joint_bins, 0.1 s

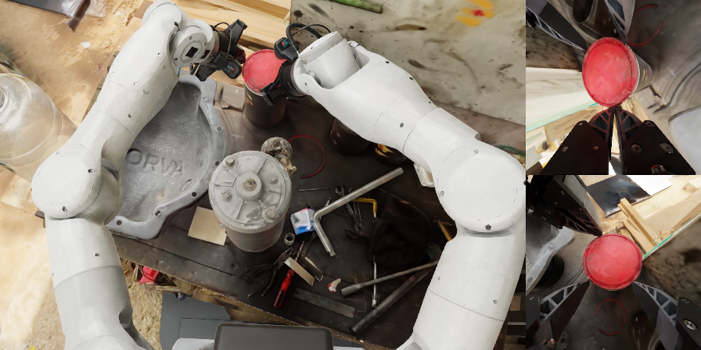R joints 21 -73 -35 -69 118 41 0, 589 4 213, 37 34 -86, 67 -74 0, 71. L joints 4 -65 -8 -50 7 -23 -59, 652 100 214, 36 -39 -85, -59 61 -53, 0. Camera 94 14 1060, 32 2 -95, 6 -100 0

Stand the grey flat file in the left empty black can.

131 132 128 122 128 128 128 114 127 131 127 123 127 129 127 83
